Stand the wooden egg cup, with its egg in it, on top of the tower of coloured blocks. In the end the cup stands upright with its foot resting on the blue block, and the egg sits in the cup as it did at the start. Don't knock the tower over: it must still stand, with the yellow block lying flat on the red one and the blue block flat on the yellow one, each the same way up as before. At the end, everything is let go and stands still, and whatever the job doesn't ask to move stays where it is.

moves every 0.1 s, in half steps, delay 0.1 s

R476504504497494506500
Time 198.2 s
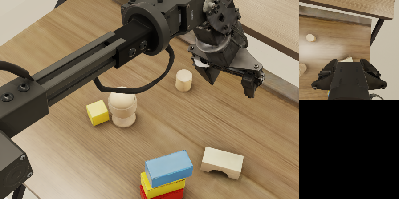C552 R534606340539592509423526558049

R449512511495490514500
R419522515494490519500
R395530521494488521500
R382534523492486521500
R378534525492484523500
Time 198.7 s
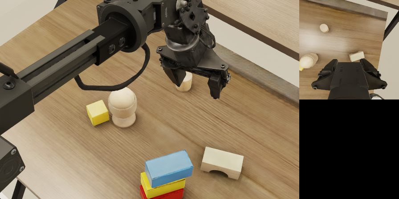C552 R520610343527596506417520551049

R376546523490482525500
R379554521488482523500
R397554519490480521500
R415554518492480521500
R448548507491488517500
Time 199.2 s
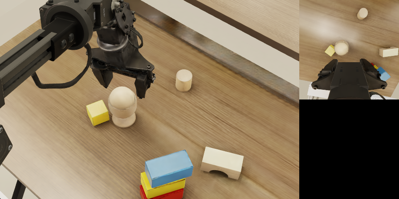C552 R494619349509600504408507538049

R476546498491492515500
R490530497495498510500
R494518497
R494512497
R494508497
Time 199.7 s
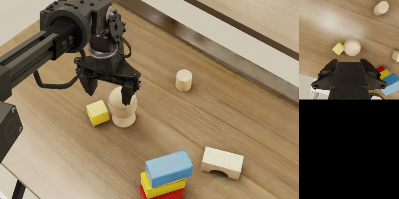C552 R490625350502600500405502532049

R494508497
R494510497
R496506498
R498504500
hold
hold
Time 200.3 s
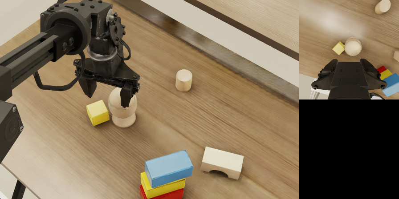C552 R489626350501600500405501532049

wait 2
R504512496
R509524491
R509532489
R511534491496500500500
R512530499
